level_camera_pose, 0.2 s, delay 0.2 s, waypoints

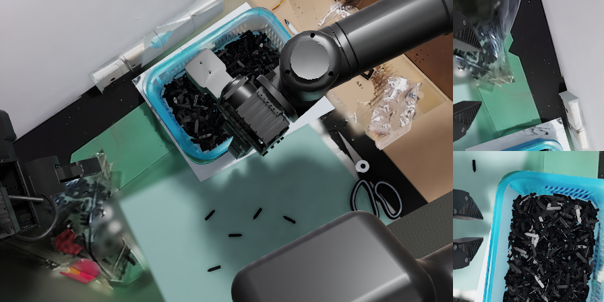R 41 900 189, -1 100 0, 74 0 67, 25. L -267 870 125, 9 97 22, 95 -15 29, 70. Camera 1010, 0 98 19, 100 0 0
R510725297499600500574500567025 L433717281509597522595485529070

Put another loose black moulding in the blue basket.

R526735276500600500559500581026 L433717281509597522594485529070
